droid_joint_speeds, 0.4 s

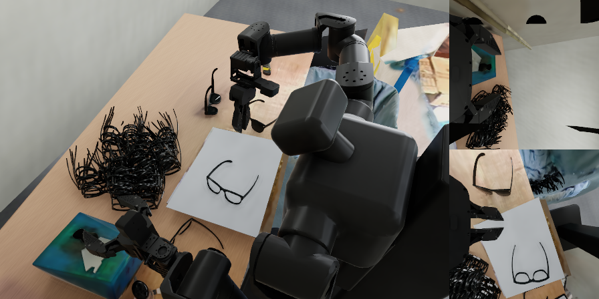R joints -76 -81 84 -104 3 -52 79, 332 -309 123, -7 17 -98, 25 96 14, 21. L joints 6 9 15 -157 12 70 -10, 483 245 260, 96 -11 -25, -12 -99 -2, 108. Camera 27 476 1008, 27 -58 -77, -90 -43 1

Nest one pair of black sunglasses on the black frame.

[0.01, -0.19, -0.02, 0.22, 0.23, -0.30, -0.20, 0.80, 0.00, 0.00, 0.00, 0.00, 0.00, 0.00, 0.00, 0.00]
